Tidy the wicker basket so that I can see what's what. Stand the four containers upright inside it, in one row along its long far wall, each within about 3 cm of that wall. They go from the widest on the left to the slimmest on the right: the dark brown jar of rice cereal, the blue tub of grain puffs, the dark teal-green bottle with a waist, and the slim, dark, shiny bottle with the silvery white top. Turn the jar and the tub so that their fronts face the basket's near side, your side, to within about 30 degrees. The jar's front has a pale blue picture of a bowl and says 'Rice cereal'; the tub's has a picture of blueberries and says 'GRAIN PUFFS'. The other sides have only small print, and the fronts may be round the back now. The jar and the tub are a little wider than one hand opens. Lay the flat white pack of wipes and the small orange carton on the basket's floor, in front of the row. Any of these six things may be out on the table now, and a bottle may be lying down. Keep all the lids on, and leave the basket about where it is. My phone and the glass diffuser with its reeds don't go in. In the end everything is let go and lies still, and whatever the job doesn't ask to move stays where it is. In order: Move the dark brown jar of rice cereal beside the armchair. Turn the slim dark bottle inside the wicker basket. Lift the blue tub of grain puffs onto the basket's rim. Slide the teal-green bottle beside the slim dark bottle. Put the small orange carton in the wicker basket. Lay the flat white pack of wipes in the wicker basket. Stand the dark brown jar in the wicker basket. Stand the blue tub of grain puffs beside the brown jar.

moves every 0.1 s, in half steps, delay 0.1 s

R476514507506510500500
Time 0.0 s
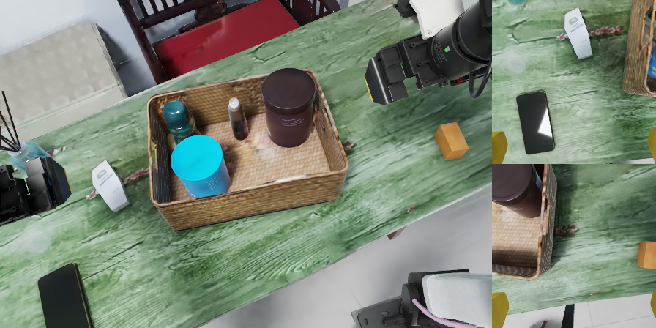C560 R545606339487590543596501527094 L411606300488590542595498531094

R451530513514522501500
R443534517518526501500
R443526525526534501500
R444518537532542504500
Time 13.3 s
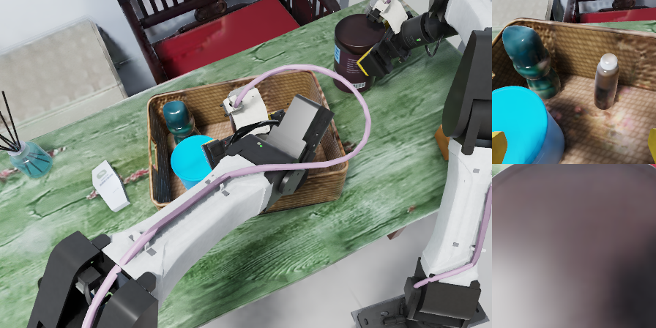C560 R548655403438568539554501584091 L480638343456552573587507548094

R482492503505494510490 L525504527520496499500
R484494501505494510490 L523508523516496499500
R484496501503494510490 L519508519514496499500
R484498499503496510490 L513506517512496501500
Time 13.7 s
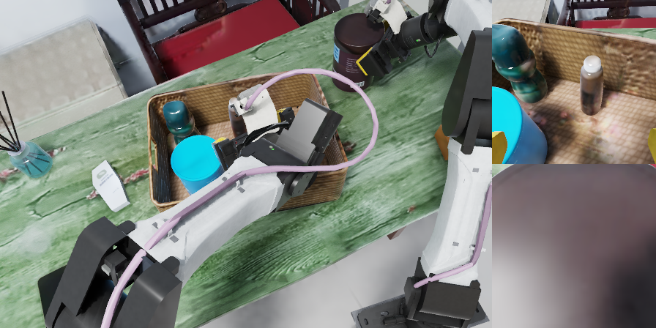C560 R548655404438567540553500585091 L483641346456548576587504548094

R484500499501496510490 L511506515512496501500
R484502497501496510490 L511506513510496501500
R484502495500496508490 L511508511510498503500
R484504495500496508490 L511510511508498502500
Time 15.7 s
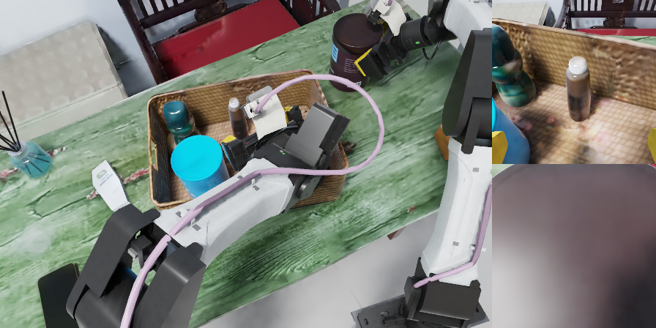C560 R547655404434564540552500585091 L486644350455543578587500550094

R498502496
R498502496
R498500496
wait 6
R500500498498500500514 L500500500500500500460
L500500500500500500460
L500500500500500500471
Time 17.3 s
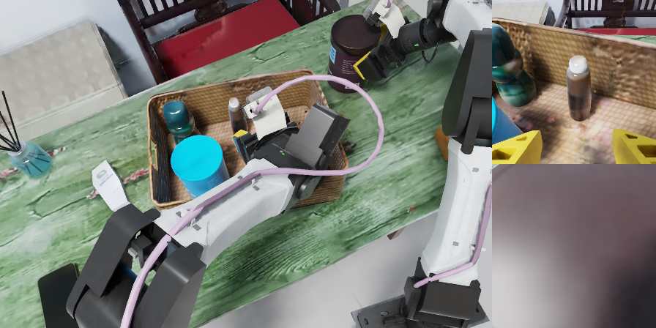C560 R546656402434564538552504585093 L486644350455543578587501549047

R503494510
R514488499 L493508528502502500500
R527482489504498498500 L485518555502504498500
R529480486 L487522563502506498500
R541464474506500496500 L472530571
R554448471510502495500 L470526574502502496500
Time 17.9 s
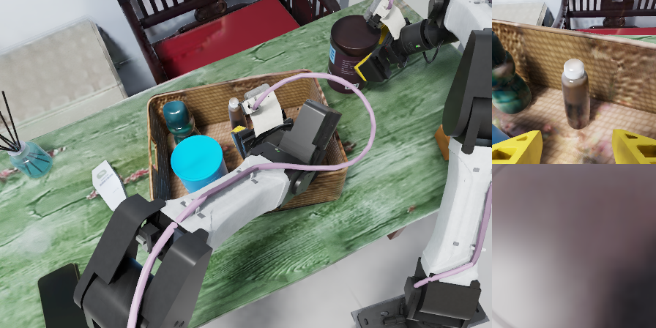C560 R547657401433565536551504586093 L484648355455543579587502549047

R556440471512504495500 L476518569504502494500
R542434464516504493500 L483510559504502494500
R524442459515502491500 L491498548506504494500
R514452459513502491500 L498490542506504492500
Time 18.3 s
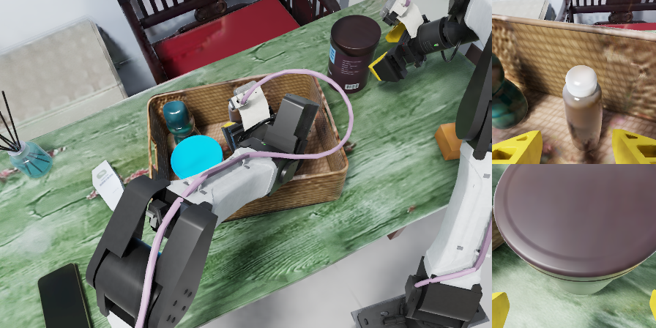C560 R553652396435566539553502585093 L479654362454544577587504549047

R516456471515502489500 L500488538508502492500
R517464479515502489500 L498490536506502494500
R519468485515502489500 L496492530506500494500
R521472491515504491500 L497492528504500494500
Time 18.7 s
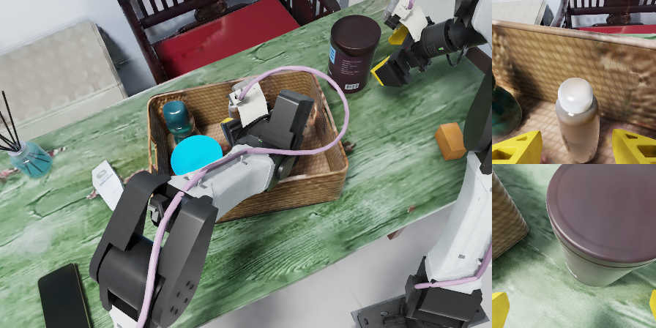C560 R552647390437566540552499585093 L478655365455543578587504549047

R520476495512504493500 L495492528504500494500
R520478501512504493500 L492492530504500494500
R522478505512502495500 L490496532504500494500
R520480503510502495500 L492496532504500494500
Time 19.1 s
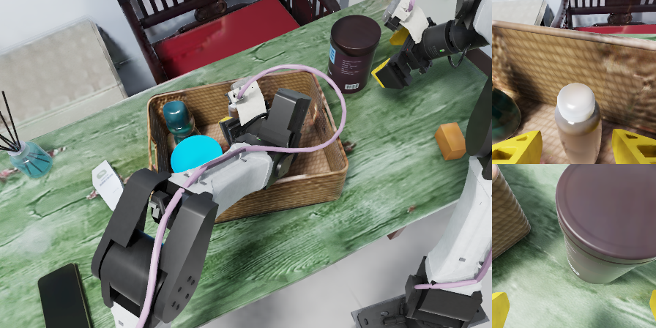C560 R552647389438567541553497585093 L477655366454544578587504549047

R520480503510502495500 L497492528504500494500
R520480503510504495500 L501488522506500494500
R518480503510502497500 L501486520506502494500
R510484503508502496500 L501486518506502494500
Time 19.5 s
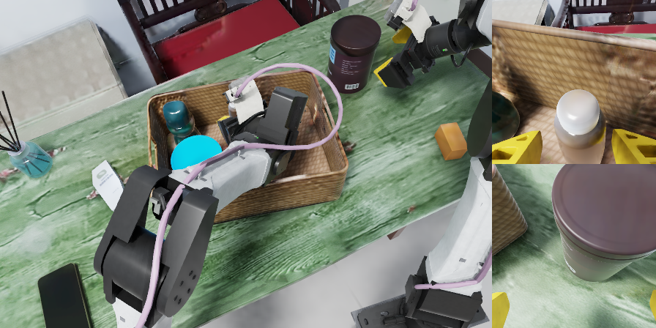C560 R554645389439567543553495585093 L476656367454544577587504549047

R504494502 L501488518504502494500
L499490516504500494500
R498504500 L499492512
L500498506
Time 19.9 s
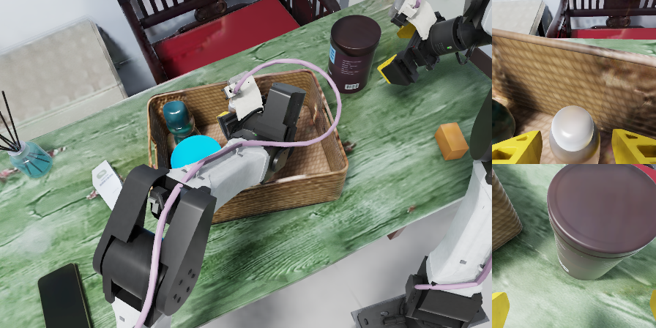C560 R555644389440566545554491584093 L476655369455543578587501549047

L502502500
hold
hold
hold
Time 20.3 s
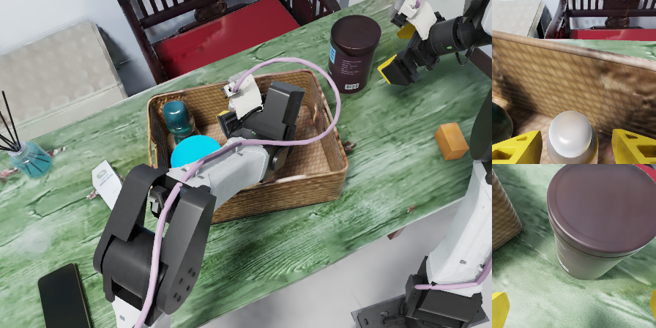C560 R555644389440566545554491584093 L476655370456543578587501549047

hold
L500500500500500500471
L500502498500500500471
L500502498500500500485
L500502498500500500488
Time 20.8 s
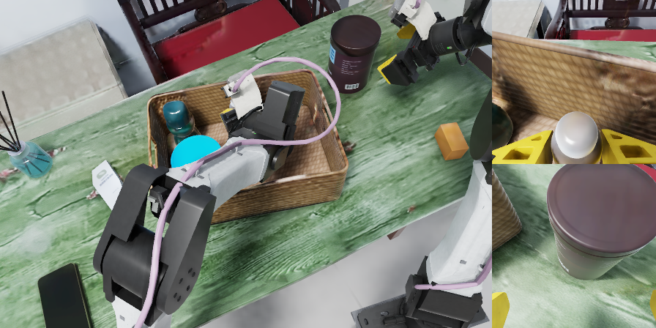C560 R555644389440566545554491584093 L476655370456543578587501549030

L500502498500500500488
L500502498500500500488
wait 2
L504476500498504502490
L508452500496508502490
L526440509500522502490
L541430516504534500490
L555432519510546499490
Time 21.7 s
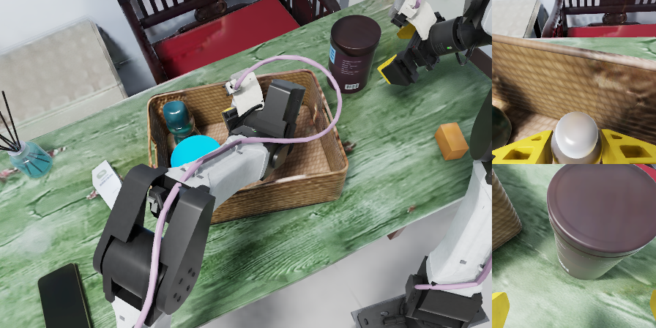C560 R555644389440566545554491584093 L478654370459546579589503545030

L565436520514552497490
L569446516514558497490
L573454516512560497490
L577452514510560497490
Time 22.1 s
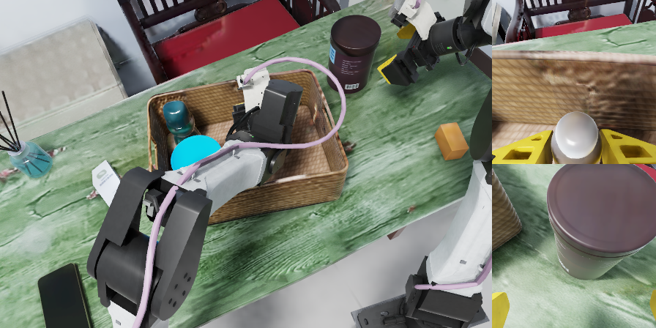C560 R555644389440566545554491584093 L485654372478547586597503523030

L579456512508562496490
L578456508506562496490
L576458504506562496490
L574454506506562496490
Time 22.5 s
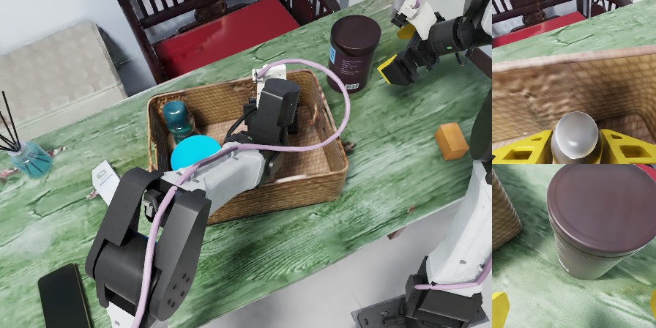C560 R555644389440566545554491584093 L496654373503549587600502496030

L574450508508564496490
L573444512508564494490
L567438520512562495490
L553442529514550495490
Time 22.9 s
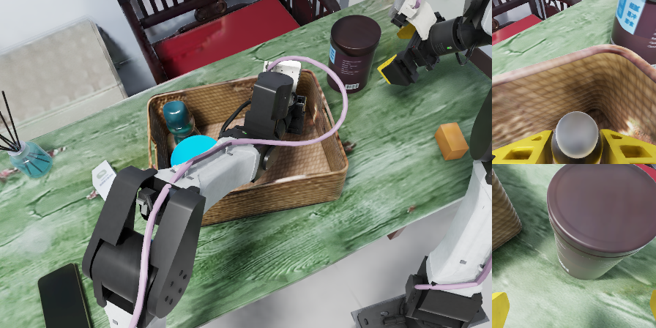C560 R555644389440566545554491584093 L504653373525550583596499471030

L538454530516540497490
L527482523514528497490
L519498515512518499490
L515500515512512497490
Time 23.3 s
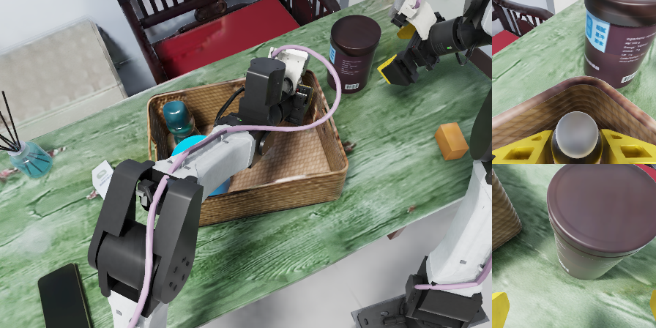C560 R555644389440566545554491584093 L509651377542547578588498453030

L511482515514508497490
L507474514516506495490
L505480510512506497490
L503486510512504497490
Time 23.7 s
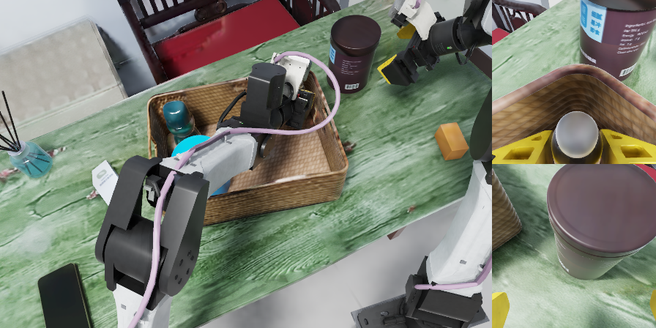C560 R555644389440566545554491584093 L510654378544547577587498451030

L502492508510504499490
L502498508508504498490
L500504506506504498490
L500504504506504498490
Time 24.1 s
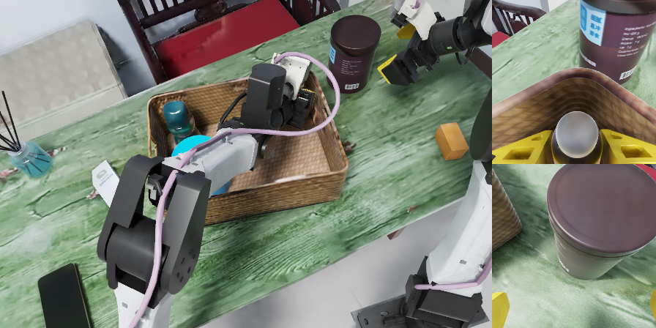C560 R555644389440566545554491584093 L510654379544546577587499451030

L498502502
L498504502
L498504500
L498504500
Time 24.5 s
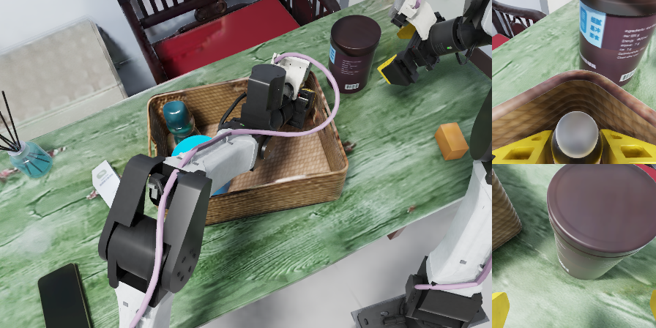C560 R555644389440566545554491584093 L510654379544545578587499451030

L498504500
hold
hold
hold
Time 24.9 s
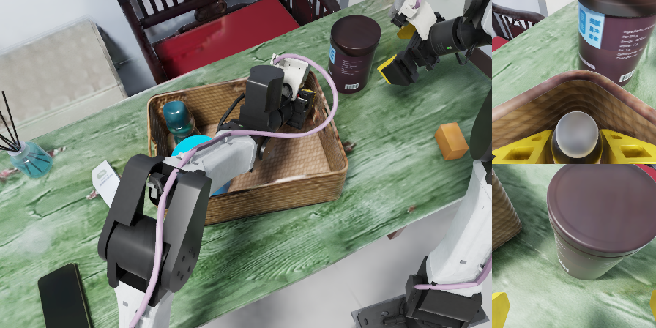C560 R555644389440566545554491584093 L510654379546543578586499450030

hold
hold
hold
hold
L498502500498498502514
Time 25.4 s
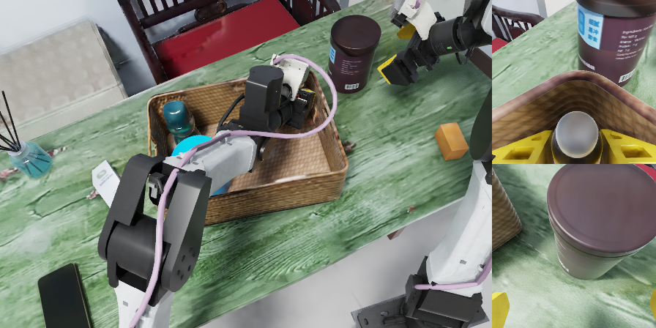C560 R555644389440566545554491584093 L510654379546543578586499449030

L498502500498498502513
L498504500498498502510
hold
hold
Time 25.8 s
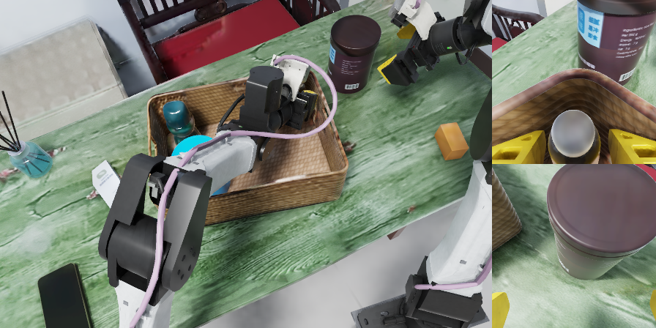C560 R555644389440566545554491584093 L510655379546543578586499449042

hold
R483492477500496498500 L495492490
R464484454500492496500 L489484481
R451472437504488494500 L483478473502500498500
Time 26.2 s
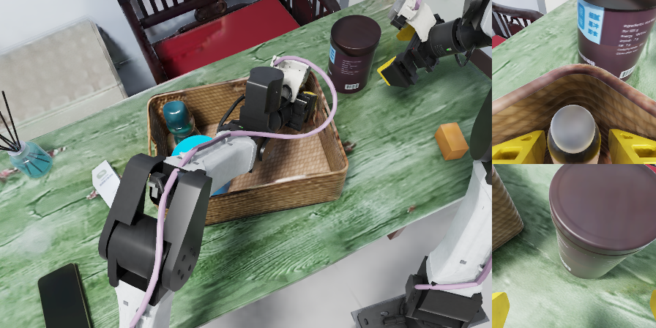C560 R555645388440567544554493584093 L510657378546545577586499449042

R435454438508482492500 L478454465
R429450444508476492500 L476424463510500495500
R427462444504474492500 L476402463514500493500
R442480453498480494500 L483404475516500493500
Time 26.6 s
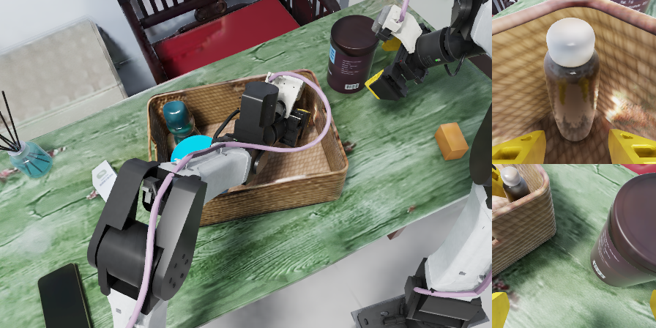C560 R545641378438568539546492589093 L506661371544551574587498450042

R441486451496476496500 L473416483514498495500
R434486454496472496500 L465430486510496497500
R423484450494468496500 L453436483508494496500
R416480451496466496500 L438428495508490496500
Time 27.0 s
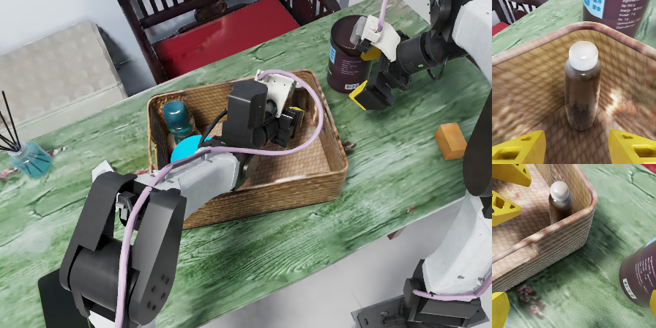C560 R535641372434570528534495594093 L501654368543549576587499452042

R418476458498466494500 L430424506508488496500
R422474462500466494500 L421422516508486496500
R449478475502476496500 L447438509506490496500
R447486473500478496500 L450438507506492498500
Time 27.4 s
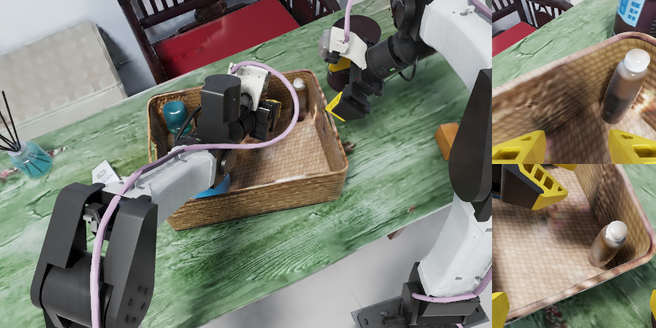C560 R521640365432572514516497599093 L489649370536548580591499459042

R441492471498476496500 L449430509506492496500
R426492468498472494500 L433418514508488496500
R437492475500476496500 L443416517510490497500
R441500475498478496500 L445408517512490497500
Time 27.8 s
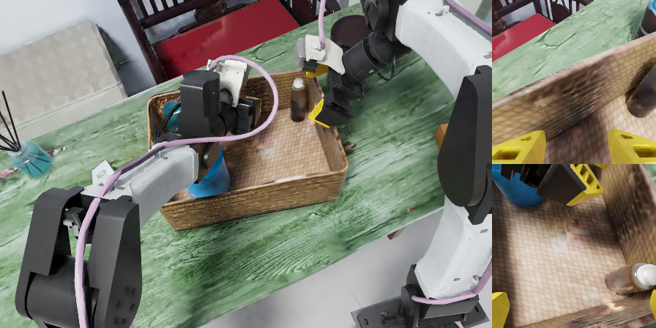C560 R511639360432573504503497600093 L478647371530551581594499466042

R439502473496478496500 L447406515512490497500
R426502470496476494500 L433404514512488497500
R437500473498480496500 L443410511512490497500
R439498473498482496500 L443408511512490497500
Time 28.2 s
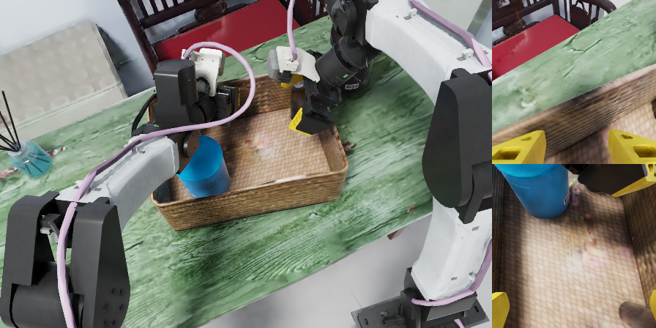C560 R500639355433574495491498600093 L468642374524550583596499473042

R439500473498482496500 L445408511512490497500
R427500472498480496500 L433404514512486499500
R437500475496484496500 L445410511514490499500
R439500473496486496500 L443406509514490499500
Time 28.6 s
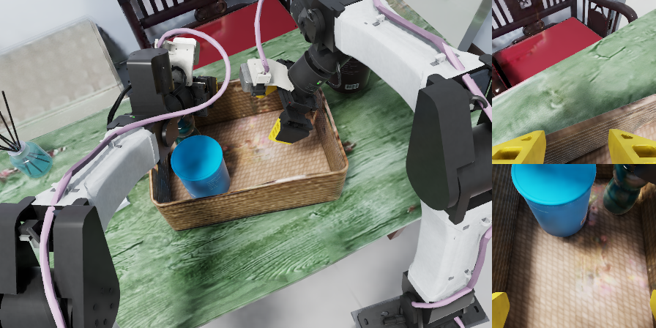C560 R490640350435575487479498598093 L457637376517550585598499481042

R437500475496486496500 L441406509512488499500
R429500470496484496500 L433402512512486499500
R439500473496486496500 L443408511512488499500
R467500484496494496500 L452420507512490499500
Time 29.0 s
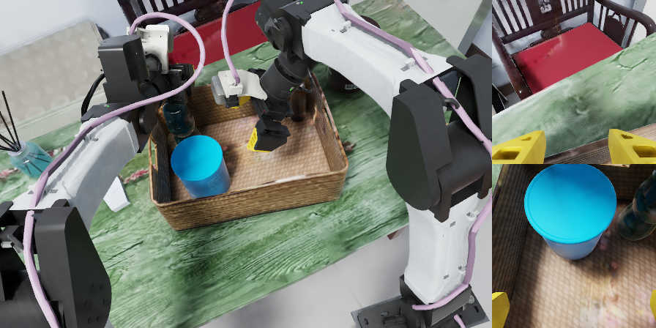C560 R481640347437576482471499596093 L449632378512549586599499487042

R490498497 L462432504510492499500
R498498502 L466434504510492499500
R500498504 L470434506510494499500
R500498504 L476438507510494499500
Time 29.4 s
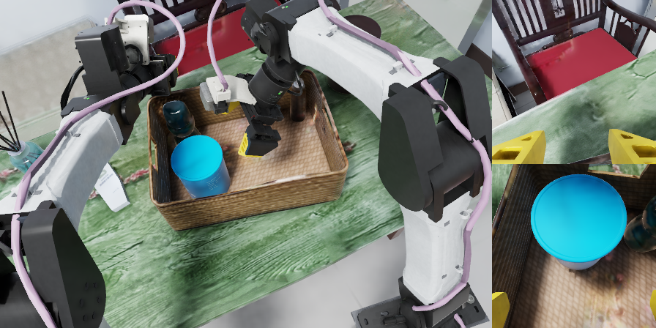C560 R476640344439576479467500594093 L441627380507548587600499492042

R498498504 L480446505510496499500
L484454503508496498500
L484458503508496498500
L484454505508496498500
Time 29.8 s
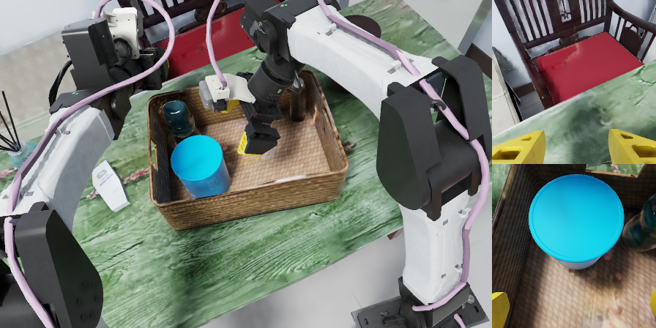C560 R476640345439577479468501595093 L437623381505547588600500495042

L484454507508496500500
L488458507508498500500
L492466506506498498500
L496474504
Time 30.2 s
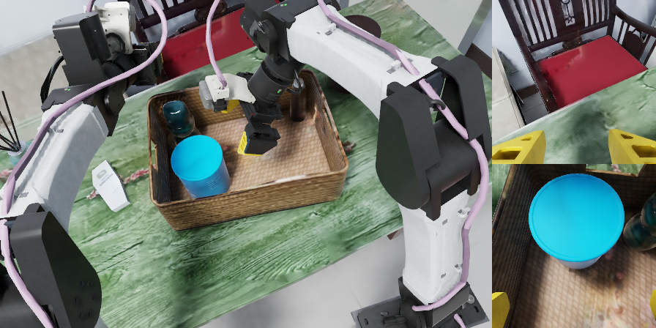C560 R476640344439577479468501595093 L435620381503546589600500496042

L498476504
L500474504506500498500
L500472506506500498500
L500474504506500500500
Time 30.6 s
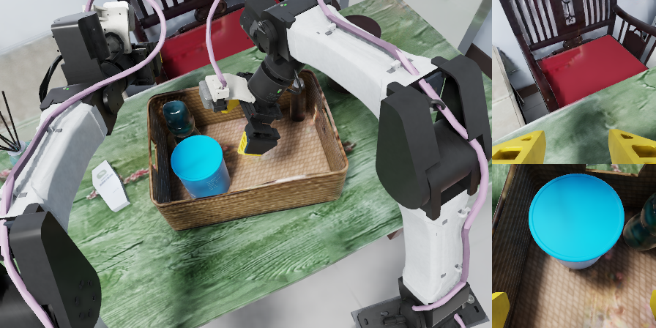C560 R476640345439577479468501595093 L435620381503546589600500497042

L500482502
L500494500
hold
hold
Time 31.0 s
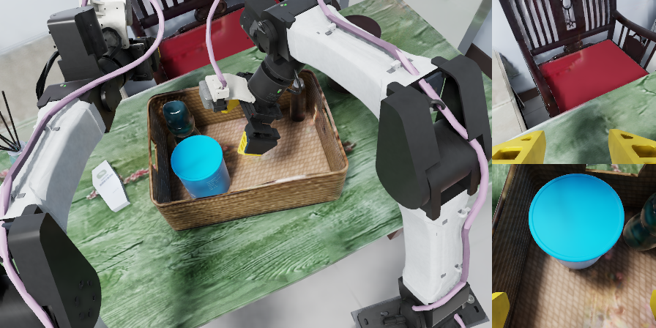C560 R476640345439577479468501595093 L434618382503544590600500497042

hold
R480524501502500502500
R460546502506502504500
R444564501506502506500
R442574493
R450564495
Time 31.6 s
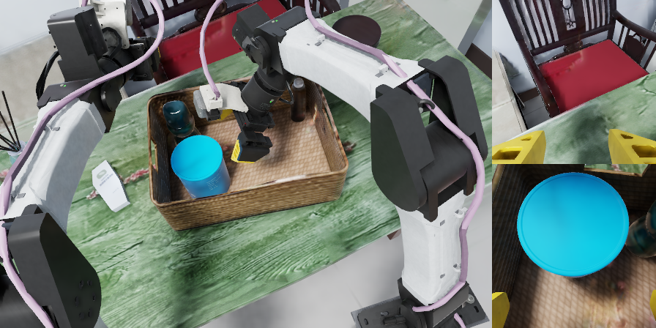C560 R473644344439576479469500595093 L434618382503544590600500497042

R460552496504502502500
R468542498
R476528499
R482526493
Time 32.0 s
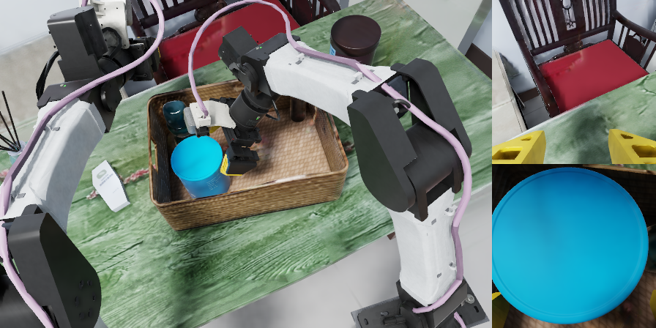C560 R466654343438576480469499595093 L434618382503544590600500497042

R484524491500500500500
R483524489
R485526487
R487524489
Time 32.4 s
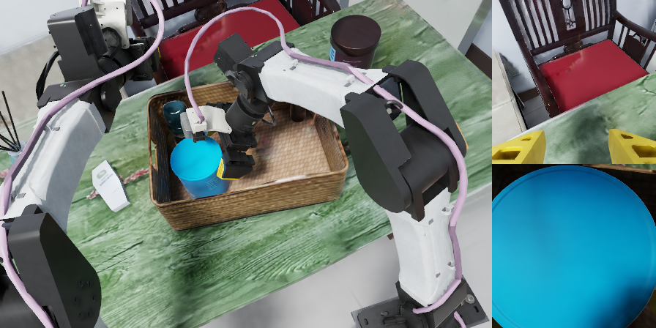C560 R464656342438576480469499595093 L434618382503544590600500497042

R487522487498500498500
R487520487
R487516487
R491514489
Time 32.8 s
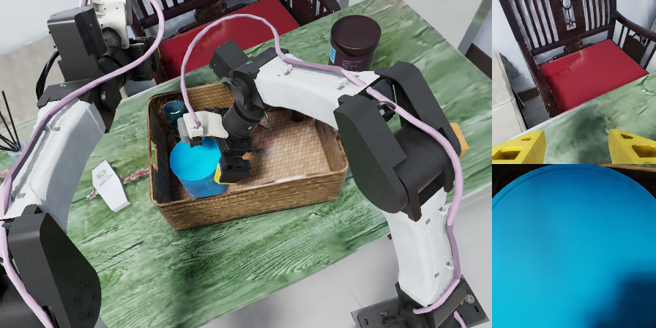C560 R463658341439576479469501595093 L434618382503544590600500497042

R494512492
R496512494
R496510494
R496510494
